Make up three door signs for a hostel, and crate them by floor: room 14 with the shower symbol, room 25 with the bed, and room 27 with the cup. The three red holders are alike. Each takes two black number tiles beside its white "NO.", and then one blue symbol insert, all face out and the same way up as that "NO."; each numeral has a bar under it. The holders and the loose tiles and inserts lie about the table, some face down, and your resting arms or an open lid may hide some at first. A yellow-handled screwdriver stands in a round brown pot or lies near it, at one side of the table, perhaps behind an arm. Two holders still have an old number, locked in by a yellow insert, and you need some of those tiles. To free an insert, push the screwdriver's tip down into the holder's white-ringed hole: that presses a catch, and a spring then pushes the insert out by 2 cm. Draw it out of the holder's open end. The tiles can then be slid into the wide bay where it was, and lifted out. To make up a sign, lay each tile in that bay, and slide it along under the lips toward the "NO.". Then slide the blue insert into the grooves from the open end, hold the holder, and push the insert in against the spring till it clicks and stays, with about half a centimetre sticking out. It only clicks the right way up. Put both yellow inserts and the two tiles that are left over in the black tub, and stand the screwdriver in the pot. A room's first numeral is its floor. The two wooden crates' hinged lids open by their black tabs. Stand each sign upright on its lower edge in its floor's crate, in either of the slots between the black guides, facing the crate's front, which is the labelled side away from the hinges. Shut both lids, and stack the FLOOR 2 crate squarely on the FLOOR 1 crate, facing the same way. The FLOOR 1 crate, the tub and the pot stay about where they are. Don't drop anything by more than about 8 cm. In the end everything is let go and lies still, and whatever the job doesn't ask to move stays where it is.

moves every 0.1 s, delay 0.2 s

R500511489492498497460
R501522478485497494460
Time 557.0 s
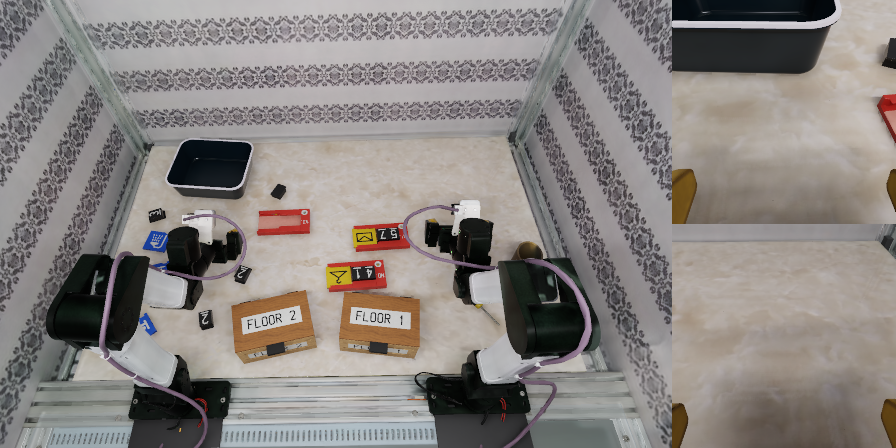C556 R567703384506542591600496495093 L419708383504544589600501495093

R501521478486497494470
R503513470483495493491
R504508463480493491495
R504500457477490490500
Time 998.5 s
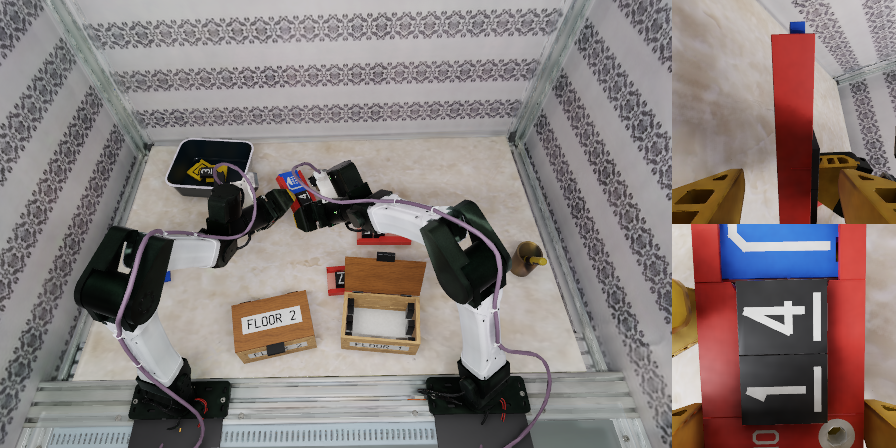C556 R479701388435566537572537559070 L468693393566533568554416489044

L499497502
L499498502
L499498502
L499498502
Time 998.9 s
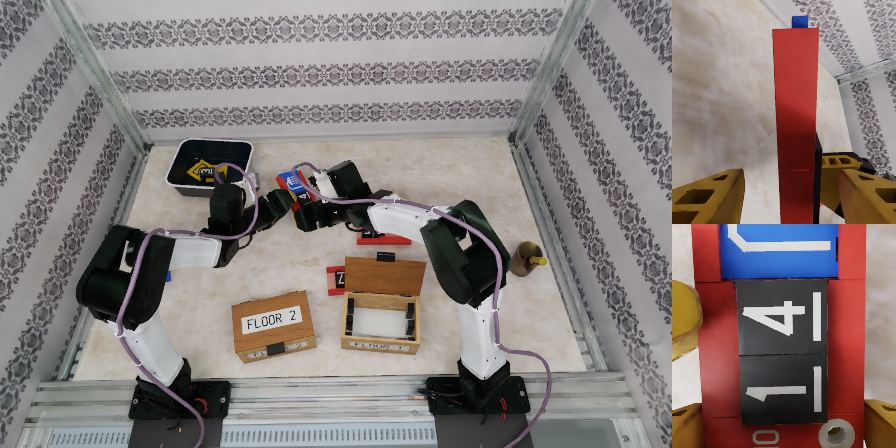C556 R479701388435566537572537559070 L468693394565533568554416489044

L499498502
L499498501
L500497501
L500498501
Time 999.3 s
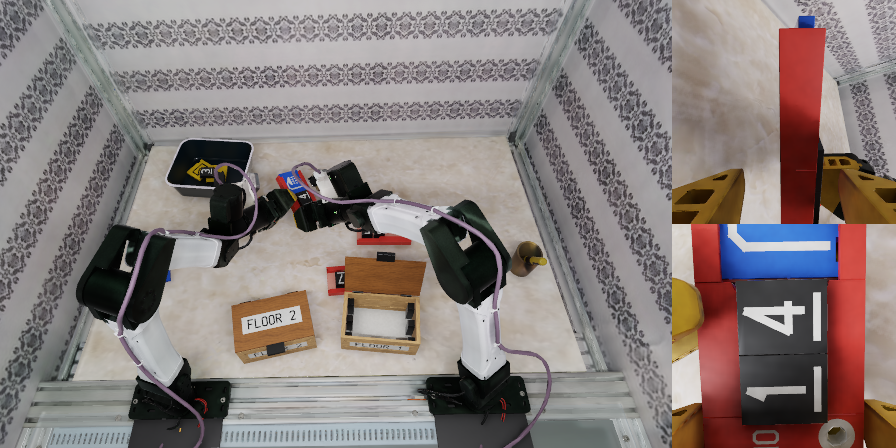C556 R479701388435566537572537559070 L468693394565534568553415491044

hold
hold
hold
hold
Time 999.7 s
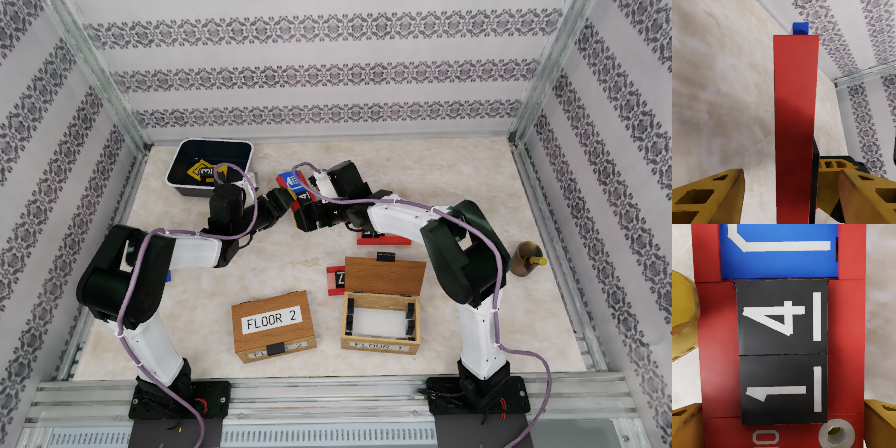C556 R479701388435566537572537559070 L468693394565532568552415490044

hold
hold
L499501500500500500464
L499501500500501500464
L499501500500501500481
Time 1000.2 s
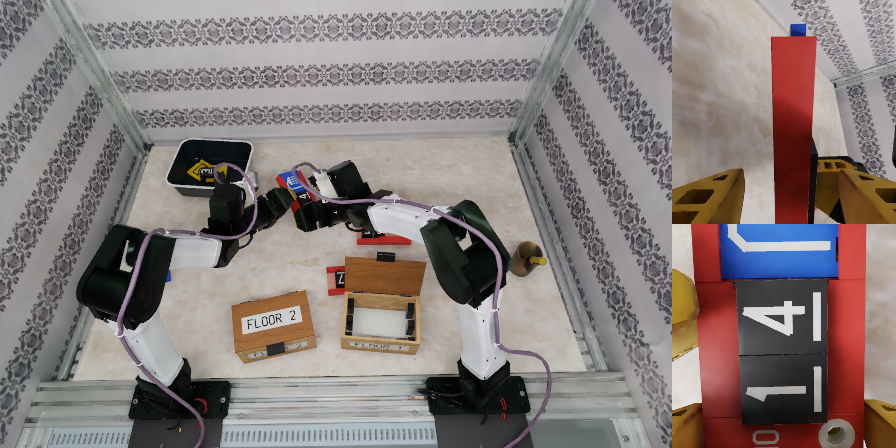C556 R479701388435566537572537559070 L468692394565532569552415490035

L500501499500501500493
L501500499500501500493
L501501499500501500493
hold
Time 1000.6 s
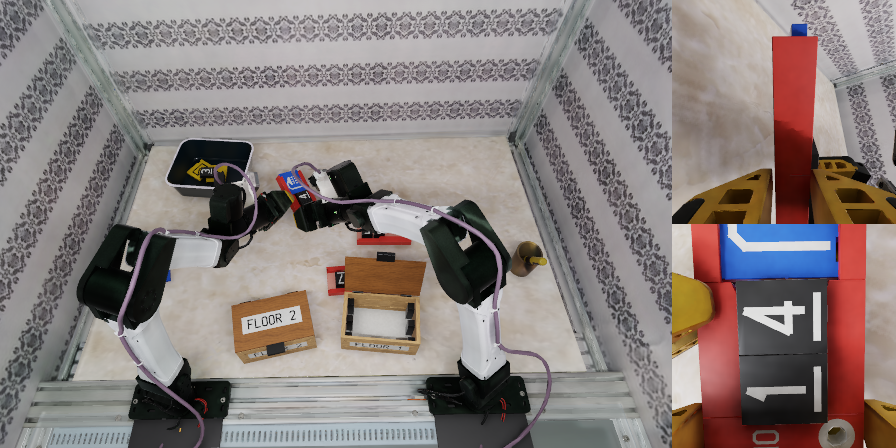C556 R479701388435566537572537559070 L468692394565532569552415490016

hold
R500500500500500499522
R500500500500500500522
R500501500500500499515
R501503499 L500496499
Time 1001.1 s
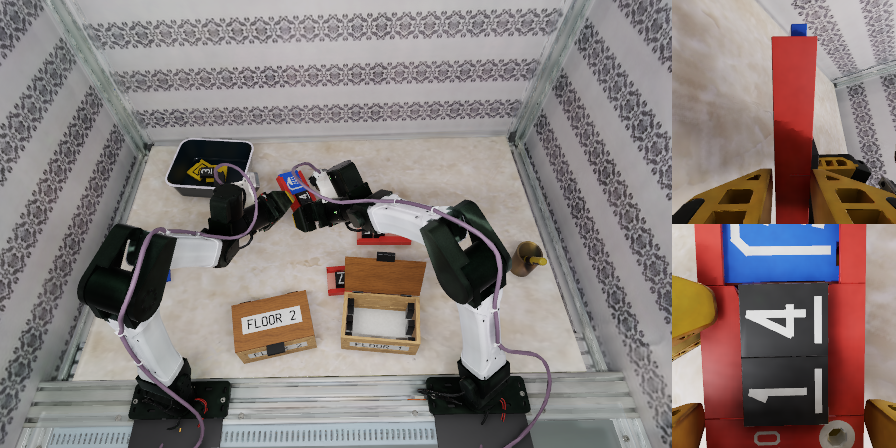C556 R478700389435566538572537559090 L468694394565533568552415491016

R501504498 L500494499
R502504498 L501495499
R509501495497500498500 L501495499
R516498491496500497500 L501495499
R522491485496500497500 L500495499
R526489482495500497500 L500495499
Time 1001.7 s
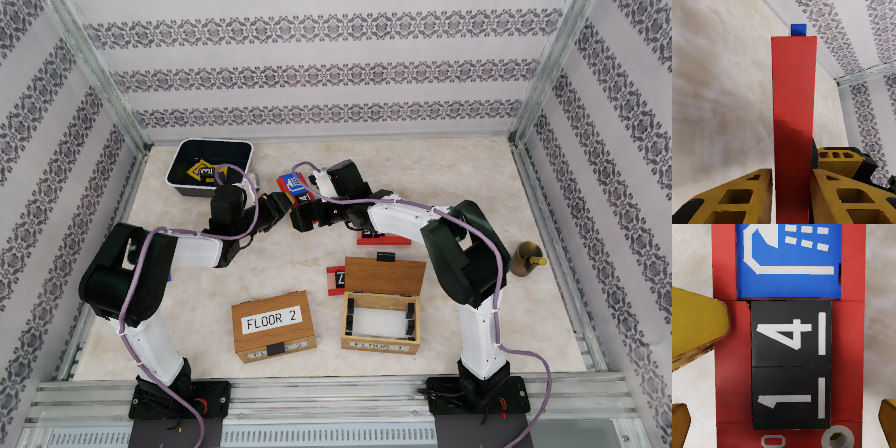C556 R478699389435565538571536560091 L468694394565533568552415491016

R526492481494500497500 L500495499
R520500482493499497500 L501495499
R516506483492499498500 L501495499
R513509484491499499500 L501495499
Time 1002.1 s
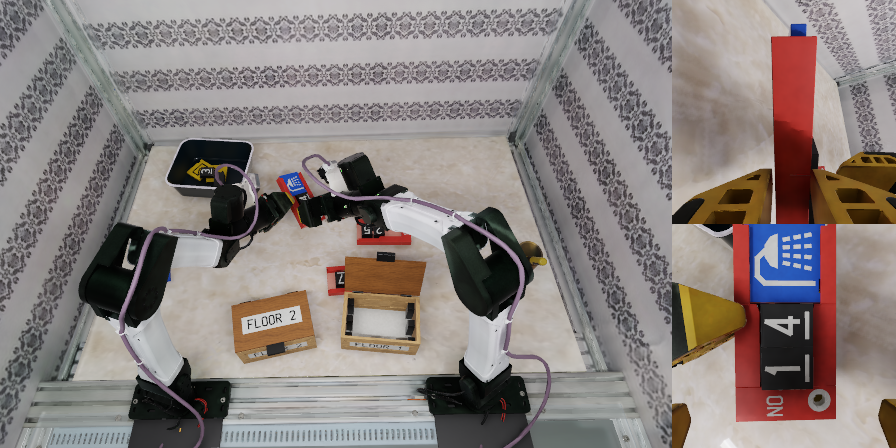C556 R485691387435564541572535559091 L468694394565533568552415491016

R510509485491499499500 L500496500
R504511488492498500500 L500496500
R499513490493498500500
R496516491493497500500
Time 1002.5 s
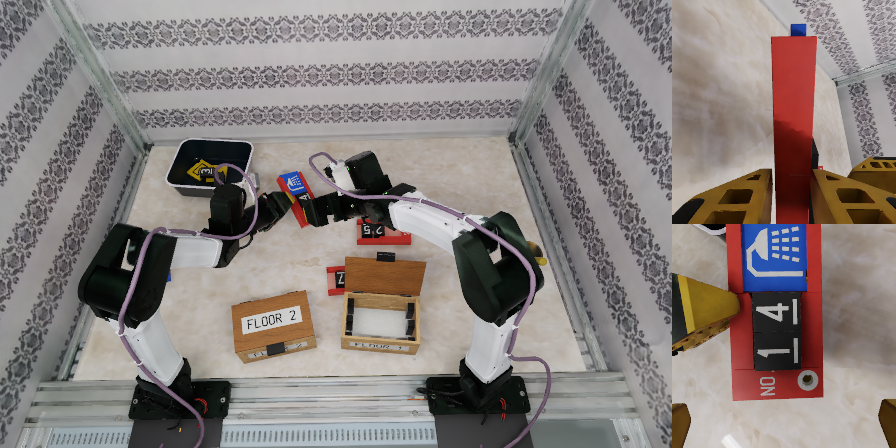C556 R488689385436565541573535558091 L468693394566533568552415490016

R494518492493497500500
R492519493494497500500
R493519494494498499500
R494519494494498499500
R494519494494498499500
R494519494494498500500
R493519494494498500500
R494519494494498499500
R494519495494498499500
R495516496495498500500
R497508497496499500500
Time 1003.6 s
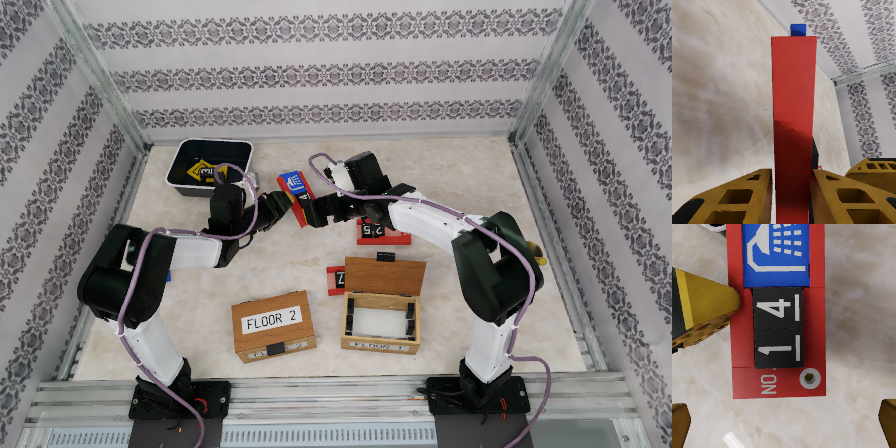C556 R487691385436566539573536558091 L468693394566532568552415490016

R499501498
R500498499
hold
hold
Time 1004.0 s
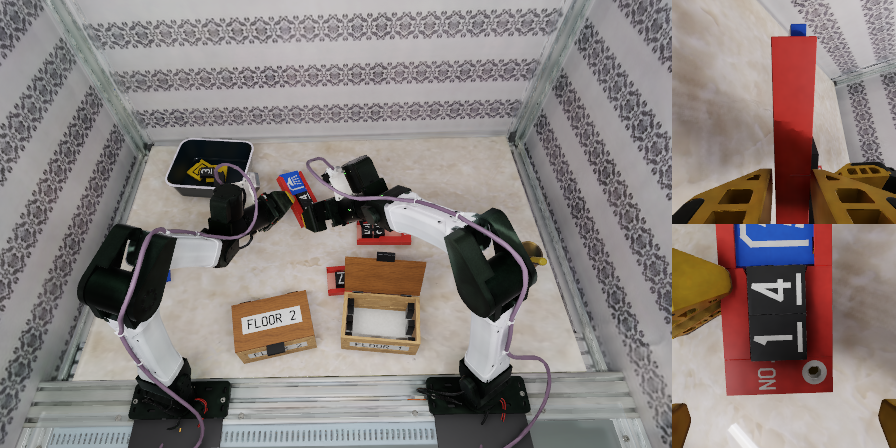C556 R486694384436568536572538558091 L468693394566532568552415490016

R495501504501500501500
R489503508503500502500
R485508510503500502500
R483508511504500502500
R485503513504500502500
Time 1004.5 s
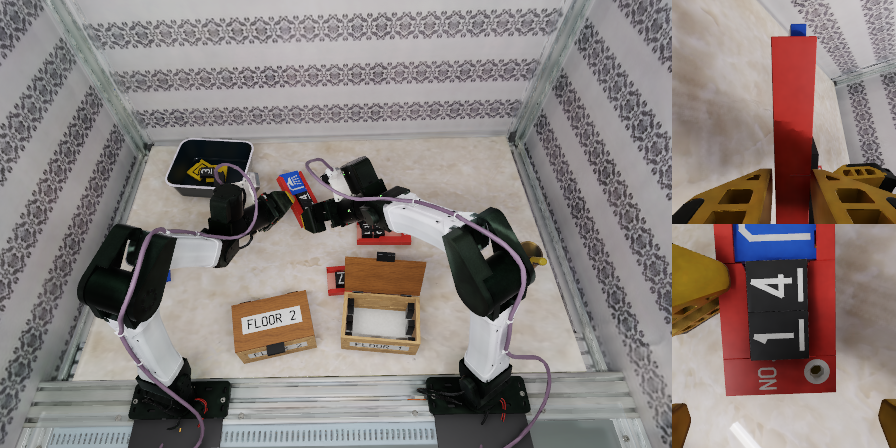C556 R485697383436569534572539557091 L468693394566532568552415490016

R487498514505501502500
R490494514506501502500
R492496512505501502500
R493498511505501501500
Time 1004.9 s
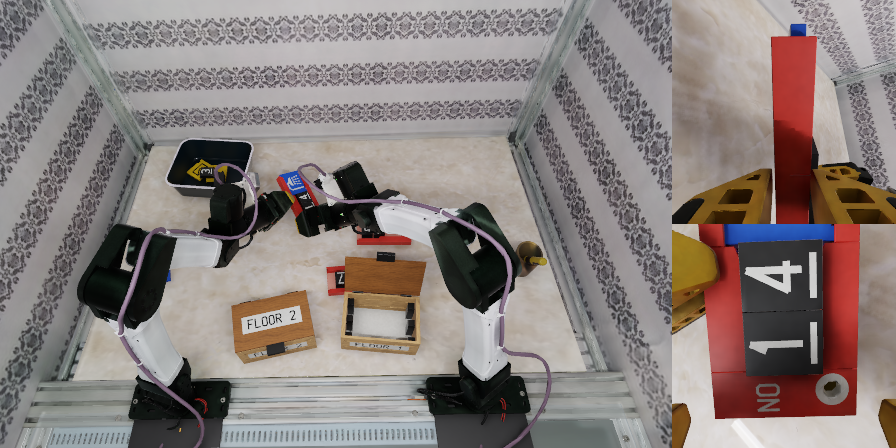C556 R481700384435569533571540558091 L468693394566532568552415490016

R492500512504502501500
R491501512504502501500
R493499511504502501500
R495496511505502501500
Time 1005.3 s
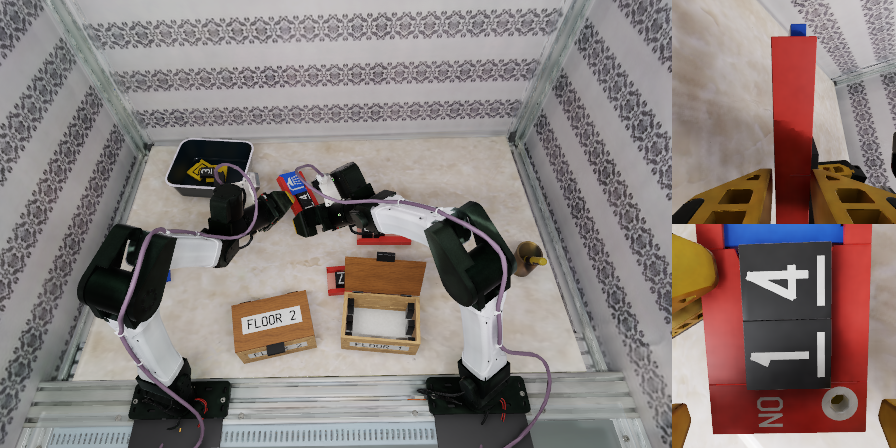C556 R480702385435569532571540558091 L468693394566532568552415490016

R497494511505502501500
R498493512505502501500
R498493511505502501500
R498494511505502501500
R499495509505502500500
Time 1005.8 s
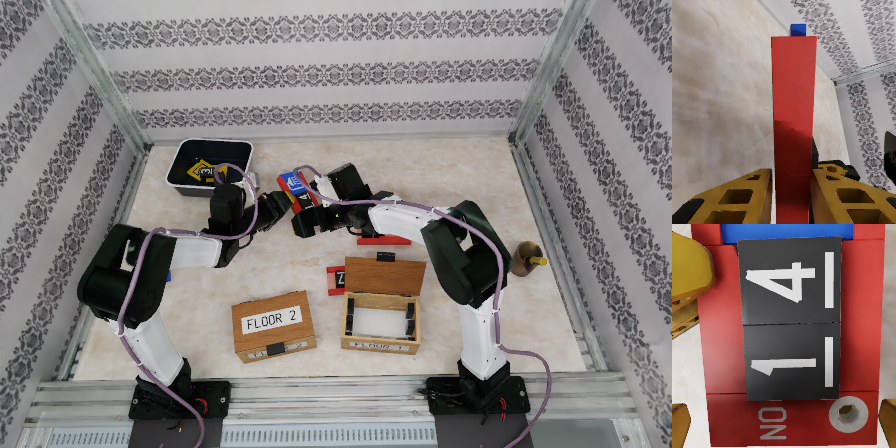C556 R479702385434568532571540558091 L468693394566532568552415490016

R500497507503502500500
R501499505
R500500503
hold
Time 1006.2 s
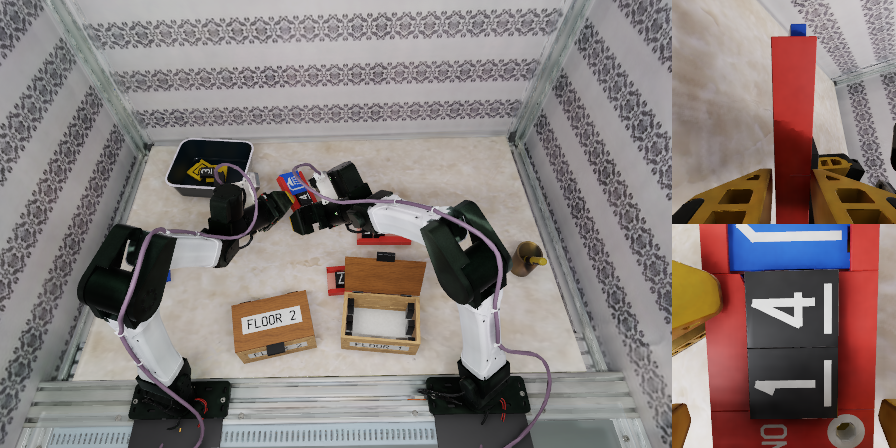C556 R478701387434567535571539559091 L468693394566532568552415490016

hold
hold
hold
R500500499500499500469
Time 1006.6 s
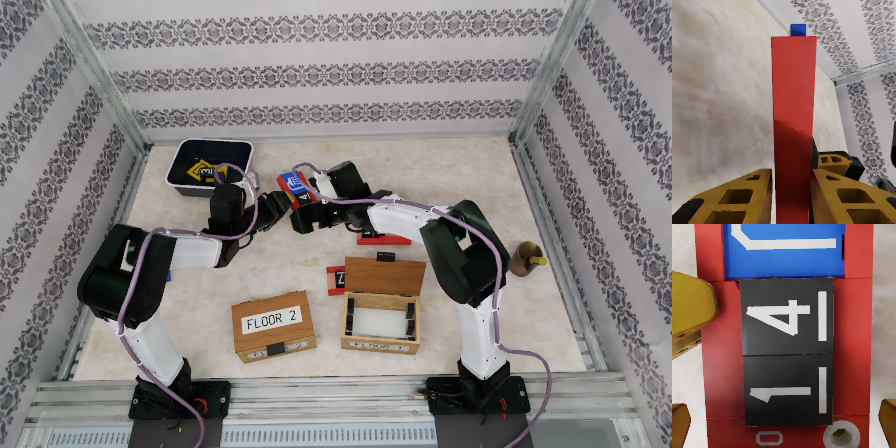C556 R478701387435567536571538559091 L468693394566532568552415490016

R500500499500499500469
R500500499500500500483
R500500498500499500490
R500500499500499500490
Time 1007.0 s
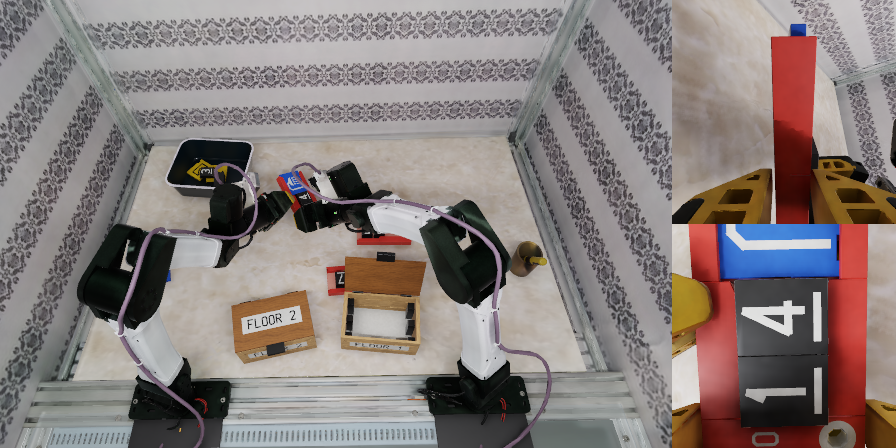C556 R479701388435567536572538558070 L468693394566532568552415490016

R500499499500499500490
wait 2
L500500500500499500522
L500500500500500500522
L500501500500499500515
L500503500
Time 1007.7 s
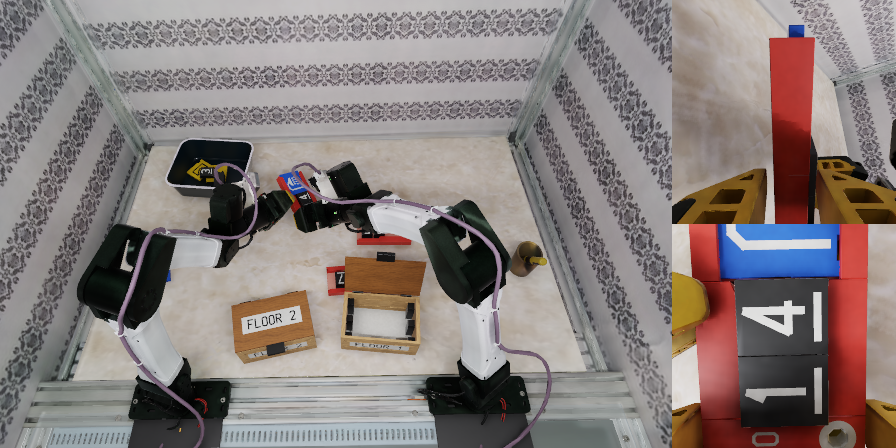C556 R479701388435567536572538558070 L468692394566532568552415489029

L500504500
R499498500 L499505500
L492504494497500501500
L486503487497500502500
R499498500 L480500478497500502500
L476502472496501502500
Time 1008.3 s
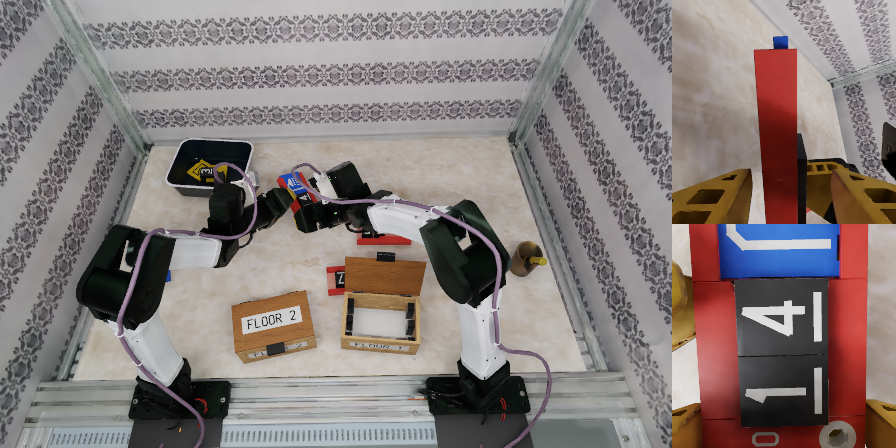C556 R479702387436567536572538558070 L468690394566530569551415488036

L478506471494502502500
L485511476493503502500
L488513479494502502508
L490514482494501502508
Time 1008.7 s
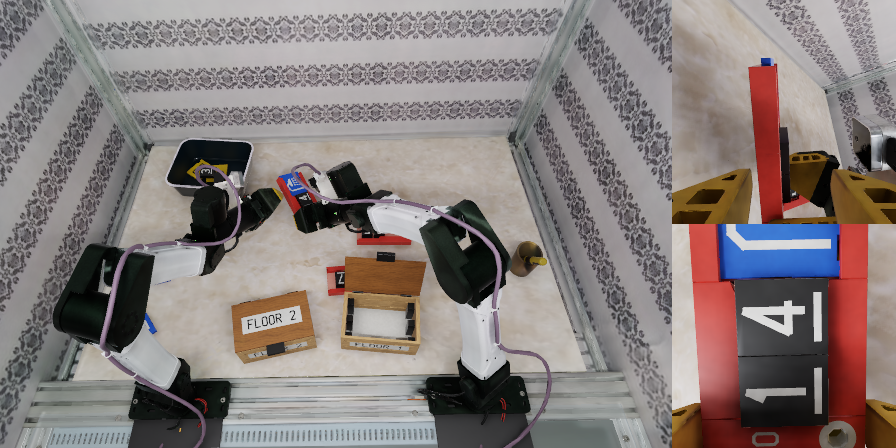C556 R479702387435567536572538559070 L460684389564528571551415487036

L490514484495500502500
L495515489495501502500
L501517493495502502500
L504520495494502502500
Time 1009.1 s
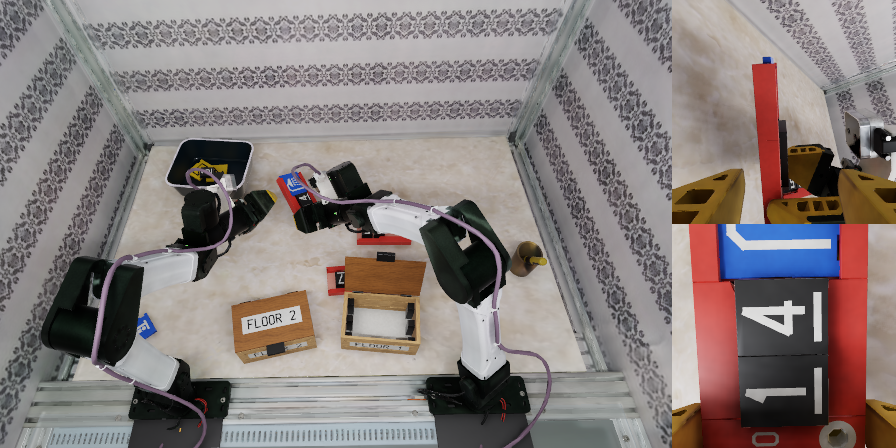C556 R479702387435567536572538559070 L458683386564528572551415487044

L506521497494502502500
L507522499494502502500
L507522499494502502500
L506519499495502502500
L505515499496502502500
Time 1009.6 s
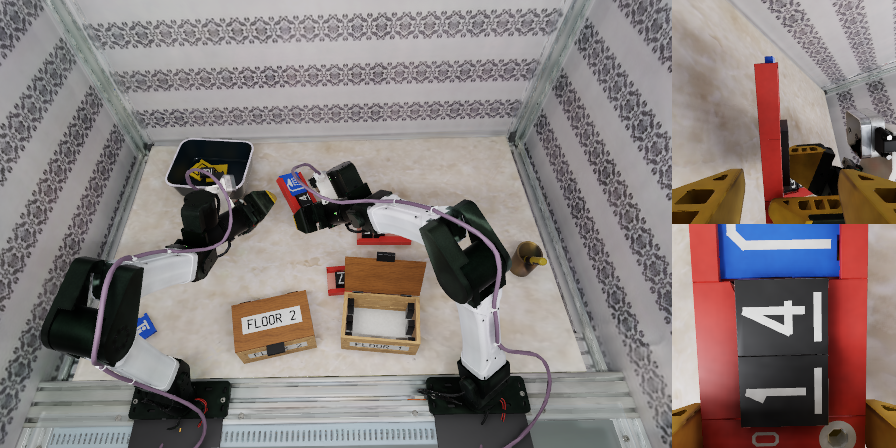C556 R479702387435567536572538559070 L458684386564528572552415488044

L504513500496501502500
L504514500496501502500
L504514500496501502500
L503512500497501501500
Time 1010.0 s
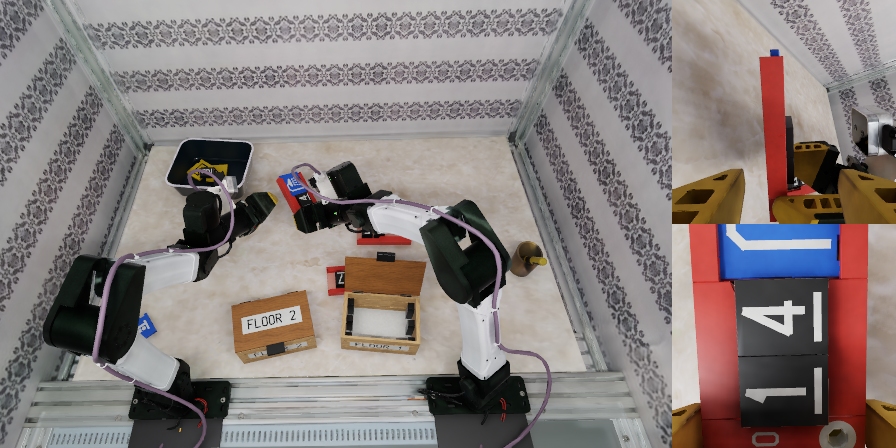C556 R479702387435567536572538559070 L459685386564529571552415488044

L502508500
L501503500
hold
hold
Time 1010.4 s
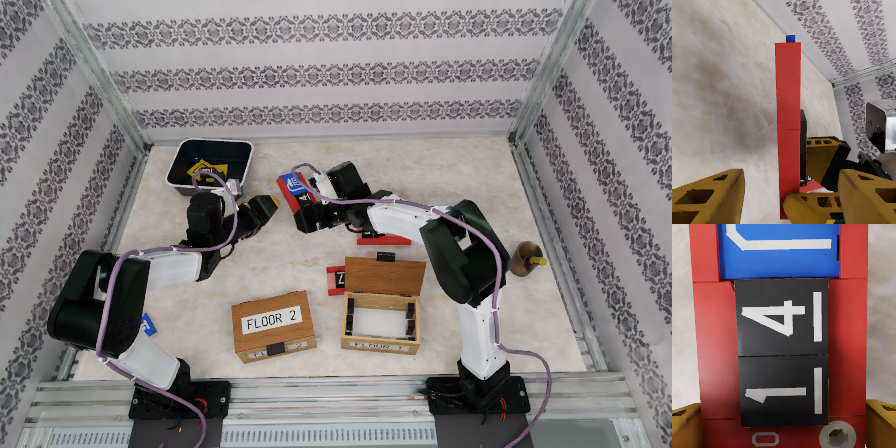C556 R479702387435567536572538559070 L460689386564532570552415490044

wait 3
L505502505
L510503510500499499500
L514506513499500499500
L513505513
L509502513
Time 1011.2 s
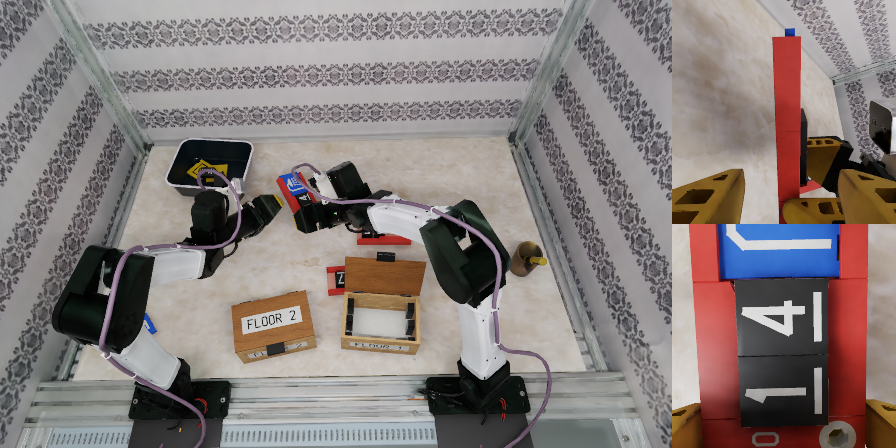C556 R479702387435567536572538559070 L463691388566533568553416490044

L507499511501498497500
L504497509501498497500
L504496508501498497500
L504497508501498497500
